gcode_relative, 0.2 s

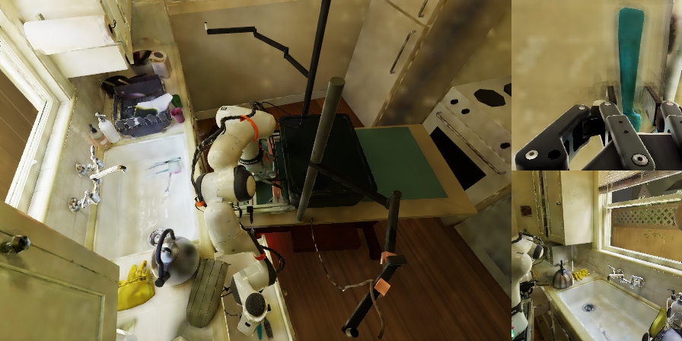R -12 654 7, 0 0 -100, -98 -22 0, 32. Camera -10 757 1273, -3 -58 -81, -100 4 0

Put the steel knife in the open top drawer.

G91 G1 X0.0 Y-1.3 Z28.9 A0.1 B-0.1 C-0.2 S38.2
